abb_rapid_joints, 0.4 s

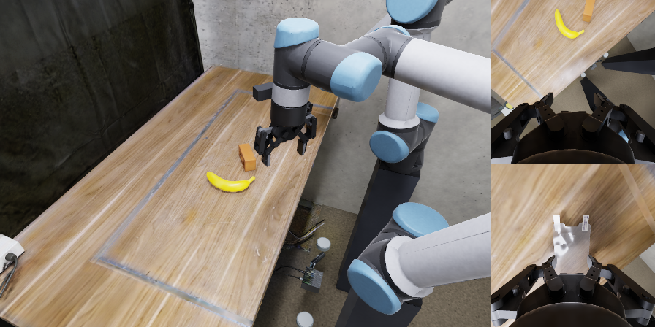R joints -205 -81 134 -143 -90 22, 423 -297 27, 0 0 -100, -73 -68 0, 66. L joints -205 -118 117 -89 -90 18, 326 248 304, 0 0 -100, -67 -74 0, 85. Camera 191 826 790, 28 -70 -65, -93 -37 0
T_ROB_R: MoveAbsJ [-205.0,-80.8,133.9,-143.3,-89.7,22.3], vmax, fine, tool0;
T_ROB_R: g_MoveTo 66.0;
T_ROB_L: MoveAbsJ [-204.5,-117.6,116.7,-89.4,-90.1,18.0], vmax, fine, tool0;
T_ROB_L: g_MoveTo 85.0;

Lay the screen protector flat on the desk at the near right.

T_ROB_R: MoveAbsJ [-204.7,-79.1,134.2,-145.0,-90.2,22.6], vmax, fine, tool0;
T_ROB_R: g_MoveTo 84.9;
